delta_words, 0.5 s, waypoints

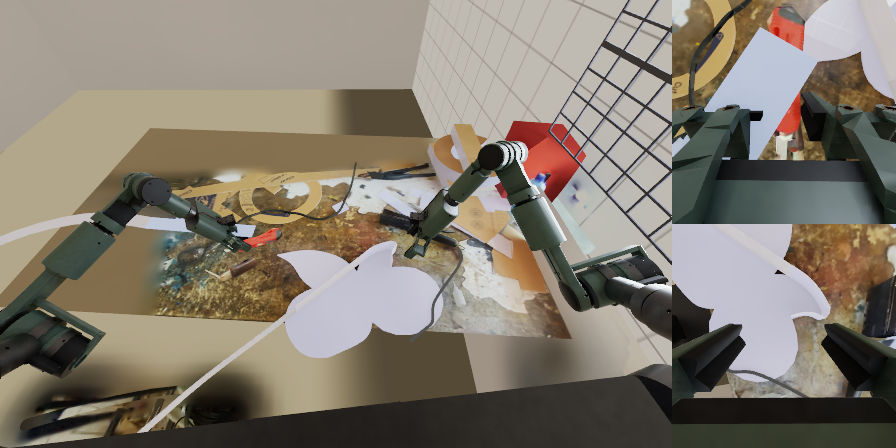R 214 668 508, -33 94 3, 26 5 97, 75. L -275 703 542, 45 87 21, 44 -1 -90, 30. Base. Head -6 49. Camera 821, 0 75 66, 100 -1 0

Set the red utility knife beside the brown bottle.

R right 127 down 18 away 32 tipnear 3 cw 12 tipright 6 open 1 L left 59 down 65 away 47 ccw 8 tipleft 1 close 30 B500500500
